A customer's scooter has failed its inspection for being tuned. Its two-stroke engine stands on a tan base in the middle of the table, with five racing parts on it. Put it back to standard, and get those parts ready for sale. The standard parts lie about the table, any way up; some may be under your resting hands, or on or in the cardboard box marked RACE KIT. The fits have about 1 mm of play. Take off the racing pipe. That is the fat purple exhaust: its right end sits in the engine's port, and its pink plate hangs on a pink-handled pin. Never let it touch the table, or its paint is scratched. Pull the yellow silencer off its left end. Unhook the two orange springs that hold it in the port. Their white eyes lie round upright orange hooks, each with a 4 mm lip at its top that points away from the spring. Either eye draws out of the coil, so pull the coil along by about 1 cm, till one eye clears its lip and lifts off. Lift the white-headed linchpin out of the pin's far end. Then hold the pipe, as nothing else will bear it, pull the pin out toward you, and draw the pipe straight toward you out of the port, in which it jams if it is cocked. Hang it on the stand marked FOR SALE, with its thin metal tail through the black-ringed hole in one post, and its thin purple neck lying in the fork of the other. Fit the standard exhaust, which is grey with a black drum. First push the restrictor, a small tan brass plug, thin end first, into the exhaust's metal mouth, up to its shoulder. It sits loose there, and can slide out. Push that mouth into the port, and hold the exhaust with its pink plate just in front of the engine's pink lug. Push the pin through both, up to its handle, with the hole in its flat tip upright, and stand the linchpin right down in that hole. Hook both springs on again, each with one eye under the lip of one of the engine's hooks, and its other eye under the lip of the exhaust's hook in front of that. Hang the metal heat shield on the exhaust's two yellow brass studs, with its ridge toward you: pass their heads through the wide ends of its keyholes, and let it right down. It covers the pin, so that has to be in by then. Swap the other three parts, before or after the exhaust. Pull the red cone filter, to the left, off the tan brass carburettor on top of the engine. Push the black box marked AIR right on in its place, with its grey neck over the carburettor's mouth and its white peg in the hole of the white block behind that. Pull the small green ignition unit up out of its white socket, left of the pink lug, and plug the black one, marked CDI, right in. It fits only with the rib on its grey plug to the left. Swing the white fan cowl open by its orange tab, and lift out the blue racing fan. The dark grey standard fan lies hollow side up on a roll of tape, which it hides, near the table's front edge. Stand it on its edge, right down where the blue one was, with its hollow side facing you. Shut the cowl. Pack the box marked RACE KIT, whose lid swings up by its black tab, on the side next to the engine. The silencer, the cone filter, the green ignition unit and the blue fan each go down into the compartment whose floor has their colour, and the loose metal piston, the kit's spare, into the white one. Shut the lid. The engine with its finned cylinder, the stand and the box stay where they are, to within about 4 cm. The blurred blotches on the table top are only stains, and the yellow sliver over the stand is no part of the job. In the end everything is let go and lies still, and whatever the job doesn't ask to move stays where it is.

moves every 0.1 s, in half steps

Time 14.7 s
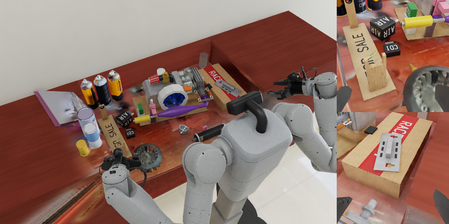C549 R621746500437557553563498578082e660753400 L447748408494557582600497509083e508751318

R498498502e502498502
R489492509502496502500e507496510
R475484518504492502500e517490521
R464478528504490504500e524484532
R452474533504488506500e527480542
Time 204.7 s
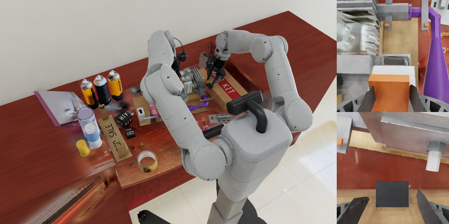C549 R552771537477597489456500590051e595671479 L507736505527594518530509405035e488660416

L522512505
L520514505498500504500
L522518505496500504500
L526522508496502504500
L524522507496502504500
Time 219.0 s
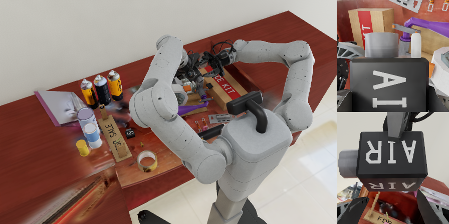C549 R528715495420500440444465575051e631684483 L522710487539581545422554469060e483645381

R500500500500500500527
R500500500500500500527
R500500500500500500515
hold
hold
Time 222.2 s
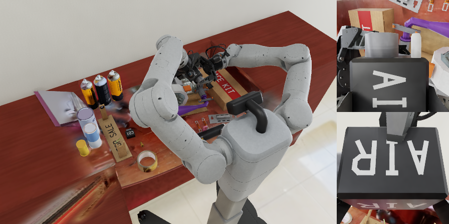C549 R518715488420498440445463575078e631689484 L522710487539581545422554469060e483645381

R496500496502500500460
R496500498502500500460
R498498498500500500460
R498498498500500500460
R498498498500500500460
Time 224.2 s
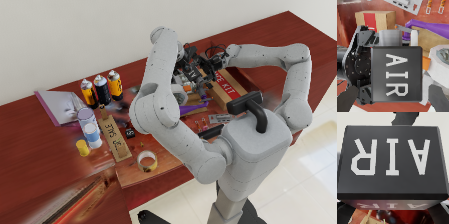C549 R518715487420498440445463575066e631689484 L517697482539581545422554469070e484644374

L496490502e488508501
hold
hold
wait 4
L500502502499494490500e492504498
L496510506496478462500e473518486
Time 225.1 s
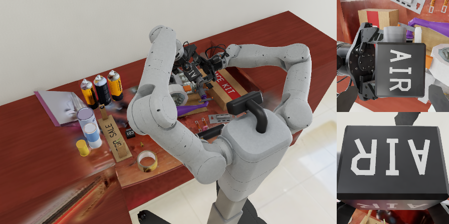C549 R518715487420498440445463575066e631689484 L517696482542578546428560466070e480646373

L483520513494458430500e448540473
L459534519490440405500e428562461
L430548524485426393500e421580453
L405576520477416390500e423592449
L397604508470416396500e435596448
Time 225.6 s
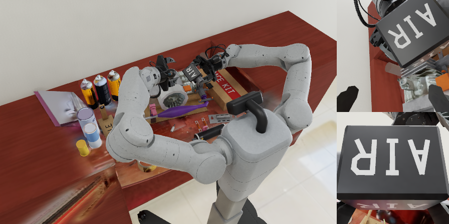C549 R518715487420498440445463575066e631689484 L504704489557541571515580442070e466661365

L408624490466426410500e451590453
L435618480468444432500e466576462
L467580482479468459500e481548477
L493534490491488483500e493520490
L500508496
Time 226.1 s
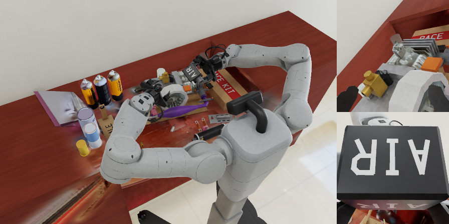C549 R518715487420498440445463575066e631689484 L489727487541532585573544448070e458676357

hold
hold
hold
L492504505498494498500e498502502
L463516516493478490500e496510504
L426538523485458477500e492520505
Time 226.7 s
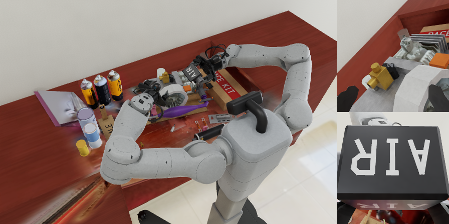C549 R518715487420498440445463575066e631689484 L484729489532534588581538456070e457677357

L395568519478442471500e488528505
L374602500468432468500e486536505
L372636468458428467500e486540503
L386658435450430469500e488540501
L412664404444438472500e490540497
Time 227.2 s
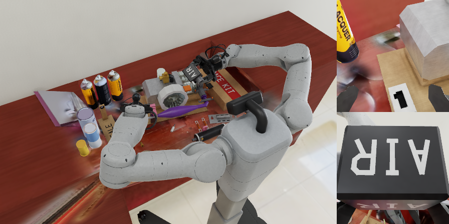C549 R518715487420498440445463575066e631689484 L453760481490562578600506507070e454686357

L441652388443448474500e492538496
L465628388449460479500e494532494
L484596405461472486500e496524496
L496556442477484491500e498514496
L501522476490494495500e500506498
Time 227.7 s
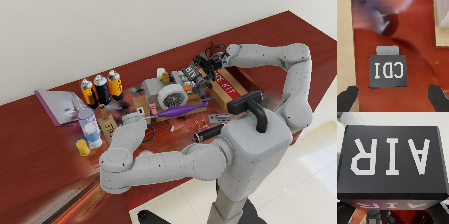C549 R518715487420498440445463575066e630689484 L446784459483586548594500533070e453692356

L498504496
hold
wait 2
R492506505502498498490
R481514509504494494490
R477518509504494492490
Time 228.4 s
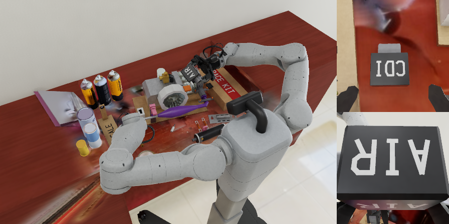C549 R516716488421501439443462573066e628689485 L446785459483587547594500534070e453692356

R477518511504494494490
R477518511502494494490
R475518510502494494490
R477518511504494494490
R483514509502496494490
